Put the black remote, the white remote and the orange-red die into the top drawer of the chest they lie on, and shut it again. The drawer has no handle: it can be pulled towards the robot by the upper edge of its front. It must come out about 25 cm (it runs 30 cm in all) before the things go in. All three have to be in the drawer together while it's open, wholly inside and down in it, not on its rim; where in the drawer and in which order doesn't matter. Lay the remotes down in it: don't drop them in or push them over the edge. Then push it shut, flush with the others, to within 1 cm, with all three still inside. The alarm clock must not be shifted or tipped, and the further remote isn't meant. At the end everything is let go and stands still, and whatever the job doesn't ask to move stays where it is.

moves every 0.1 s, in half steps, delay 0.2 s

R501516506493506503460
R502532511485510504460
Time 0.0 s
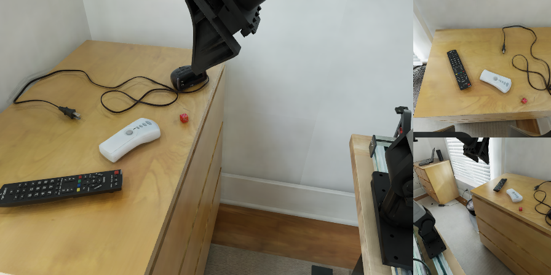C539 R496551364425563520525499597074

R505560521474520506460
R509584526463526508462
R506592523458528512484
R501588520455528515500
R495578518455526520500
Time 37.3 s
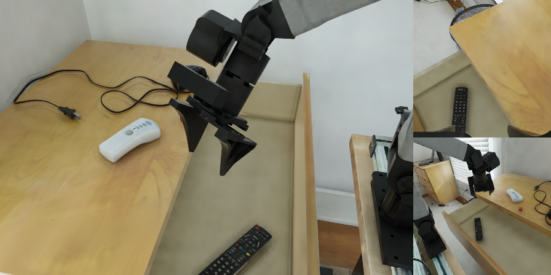C539 R493596363453578459430495572074

R476500527496494492500
R468496531498496496500
R460496536
R441494549
R456498538
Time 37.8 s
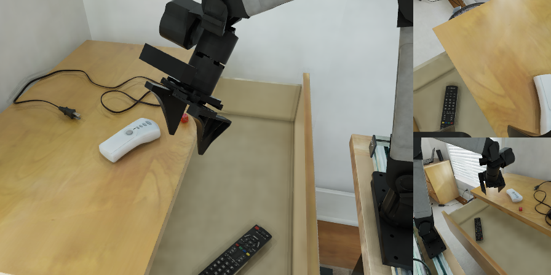C539 R484595371457579456429500570074

R460502536500496497500
R458504536
R441504549
R459508537
R468514531
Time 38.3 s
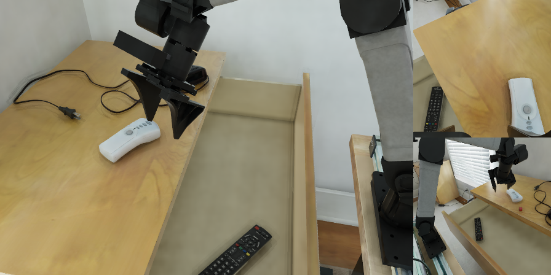C539 R472594381456579457428498569074

R473518525498498496500
R462520530
R466520528
R478518521
R484516516
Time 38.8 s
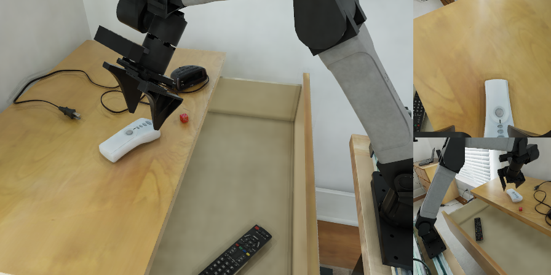C539 R464597388456579457427498569074

R488514511
R489516509
R489516509498498496500
R490518510
R490516510
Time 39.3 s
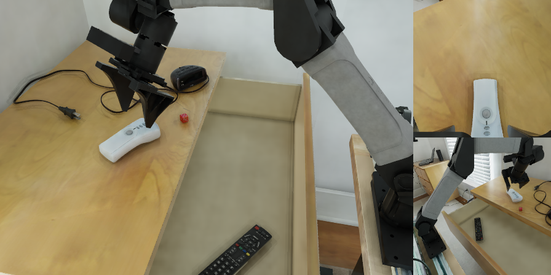C539 R460598391457579456427498569074

R493518507
R498514503
R499512502
R501510498
R500510500
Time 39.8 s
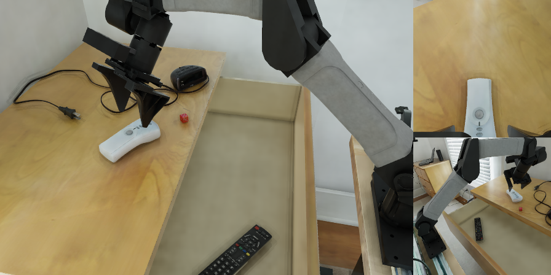C539 R459599393458579456427499568074

R497510500
R497510500
R499510502
R500506500
hold
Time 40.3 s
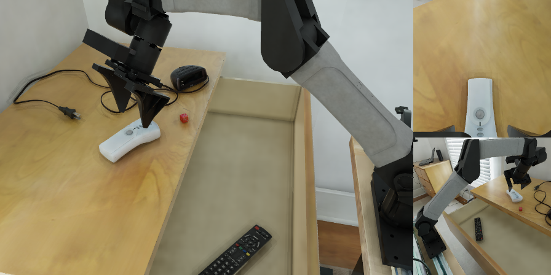C539 R458600393458579455427500568074

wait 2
R502500497513498492500
R506500495529498483500
R506510492531498483500
R501516488529498483500
R497524490520500489500
R489524502515504496500
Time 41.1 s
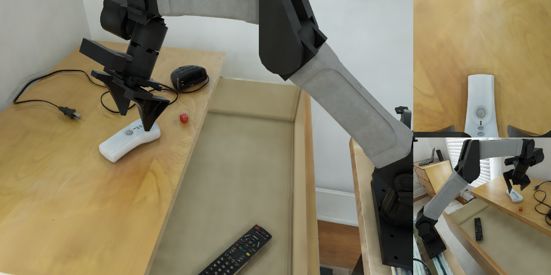C539 R459604391465585461425500566074

R487528505513506499500
R487528505510506500500
R487524505510506500500
R487520505507504500500
R489520502507504500500
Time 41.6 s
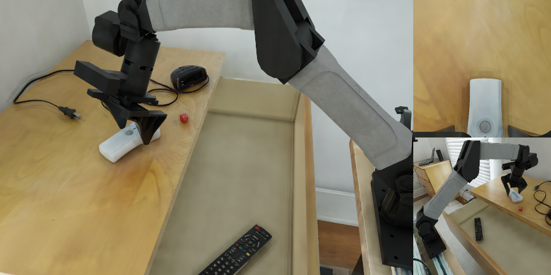C539 R458608391466587465425498566074

R494524498504504498500
R498522496505504496500
R498516496505502496500
R498512496505502496460
R498510496505502496460
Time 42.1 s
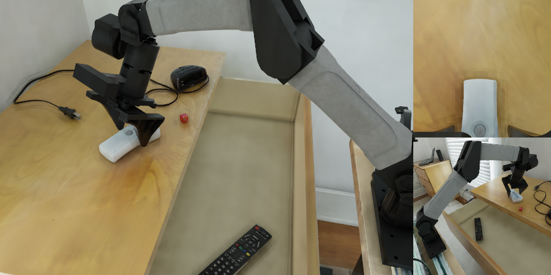C539 R456610391465587466426496567074

R500510497505502496460
R500510497505502496460
R500510497505502496460
R500510497502502497460
R501496498
